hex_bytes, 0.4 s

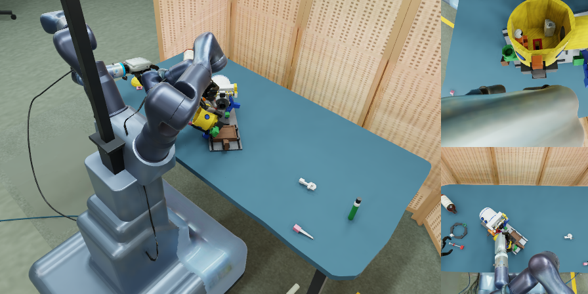R -12 815 1068, 45 87 -22, 19 15 97, 25, tips -10 92 118, -27 113 147, -30 77 98, -43 78 81, -58 81 72. L -282 866 1321, 57 82 -5, 56 -35 75, 56, tips -2 84 128, 14 127 150, 17 78 90, 32 83 76, 51 85 69. Camera 994, 1 69 72, 100 -1 0

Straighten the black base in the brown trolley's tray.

91D8896477148DE715AF38008008008008008008008008008008008008008008008008008008008008005D0800800800800800800800800800800800800800800800
